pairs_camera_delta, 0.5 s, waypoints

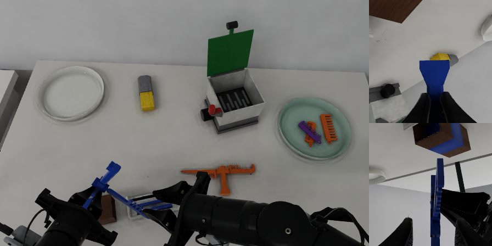R -50 142 508, -82 2 56, -39 69 -60, 35. L -170 133 554, 13 -39 91, -81 -58 -13, 12. Camera 688, 0 -51 -86

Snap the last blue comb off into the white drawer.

R: position x=-37 y=+3 z=+19 rotation rx=+0.0 ry=-0.1 rz=+0.1 grip=+1 | L: position x=+0 y=+0 z=+0 grip=-12
